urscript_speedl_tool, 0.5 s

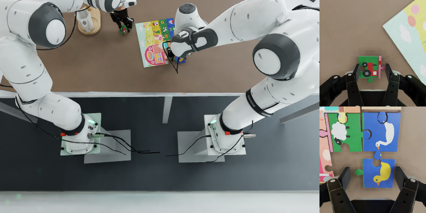R 119 907 613, 0 100 0, 98 0 19, 74. L -198 881 799, 0 100 0, 89 0 -45, 57. Camera 913, 1 94 33, 100 -1 0

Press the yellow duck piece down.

speedl(in_tool([0.002, 0.001, 0.000, 0.00, 0.00, 0.00]), a=5) # right
rq_move(41) # right
speedl(in_tool([0.000, 0.000, 0.000, 0.00, 0.00, 0.00]), a=5) # left
rq_move(112) # left
